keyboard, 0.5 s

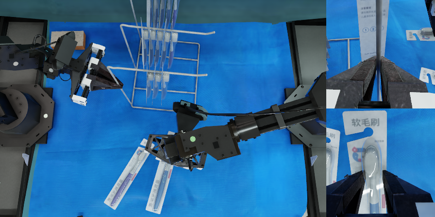R 31 691 34, -9 100 -4, 95 7 -29, 19. L -107 589 206, 93 26 -26, -26 -2 -97, 2. Camera 768, 1 97 24, 100 -1 0

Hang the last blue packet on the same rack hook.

R> d49 r50 w61 i1 q26 j20 x14 L> x2
